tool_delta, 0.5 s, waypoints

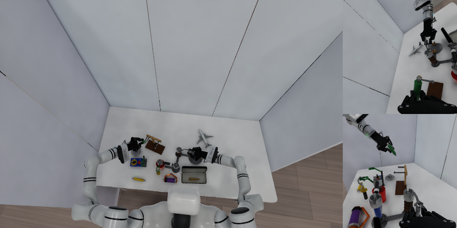R 108 1240 358, -81 46 35, 40 1 92, 21. L -194 1133 394, 67 54 52, 10 63 -77, 15. Camera 1349, -1 89 46, 100 1 0

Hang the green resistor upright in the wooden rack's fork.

R500500500500500500501 L443554544511501434485
